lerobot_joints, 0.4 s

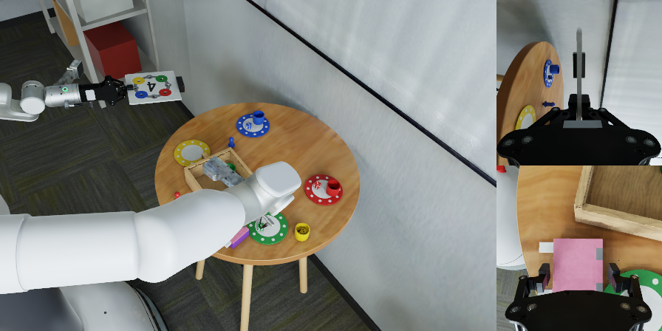R joints 85 20 -125 -48 46 -8 56, 491 -122 44, -11 40 -91, 96 27 0, 65. L joints 32 48 -1 -94 -130 6 -26, 427 375 149, 96 -25 -9, 9 -2 100, 4. Camera 223 -614 911, 35 56 -75, 86 -51 2
{"right_j1.pos": 84.9, "right_j2.pos": 20.0, "right_j3.pos": -125.0, "right_j4.pos": -47.8, "right_j5.pos": 45.9, "right_j6.pos": -8.5, "right_j7.pos": 56.5, "right_grip.pos": 94, "left_j1.pos": 31.8, "left_j2.pos": 48.0, "left_j3.pos": -1.4, "left_j4.pos": -94.0, "left_j5.pos": -129.9, "left_j6.pos": 6.4, "left_j7.pos": -25.7, "left_grip.pos": 6}

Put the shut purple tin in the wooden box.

{"right_j1.pos": 82.9, "right_j2.pos": 18.7, "right_j3.pos": -125.2, "right_j4.pos": -45.7, "right_j5.pos": 45.7, "right_j6.pos": -9.2, "right_j7.pos": 55.7, "right_grip.pos": 95, "left_j1.pos": 31.8, "left_j2.pos": 48.0, "left_j3.pos": -1.4, "left_j4.pos": -94.0, "left_j5.pos": -129.9, "left_j6.pos": 6.4, "left_j7.pos": -25.7, "left_grip.pos": 0}
